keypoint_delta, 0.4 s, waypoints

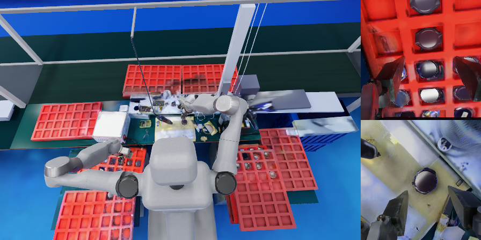R 7 1294 706, -16 97 16, 61 -3 79, 52. L -446 1414 408, 1 100 0, -20 0 -98, 60. Camera 1544, -2 89 46, 100 2 0

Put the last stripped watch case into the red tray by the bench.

R502499500499500497505500504 L501501498499500495501500504
